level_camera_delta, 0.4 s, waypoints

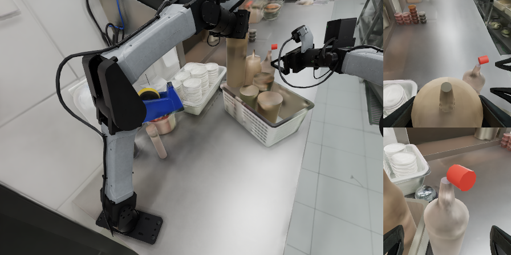R 289 353 652, -54 32 78, 82 0 57, 82. L 114 207 616, 47 44 77, 85 1 -53, 54. Camera 549, -11 71 69, 99 15 0

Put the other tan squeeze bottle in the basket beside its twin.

R490515515501500500499 L502517498502500498460
